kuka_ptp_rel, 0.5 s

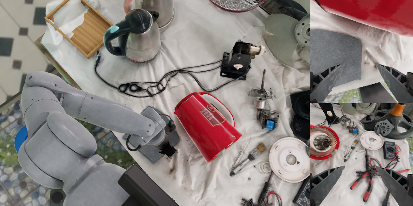R joints -53 10 -7 -130 76 0 -22, 267 -299 161, 58 14 -80, 25 -97 1, 78. L joints 80 -41 -27 -119 -108 29 58, 198 67 60, 7 -27 -96, -9 -96 26, 78. Camera 89 14 1174, 18 17 -97, 68 -73 0

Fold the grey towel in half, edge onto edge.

L: PTP_REL {A1 -0.93, A2 -2.42, A3 1.36, A4 1.50, A5 0.31, A6 0.61, A7 2.79}
L: GRIP(38.3)
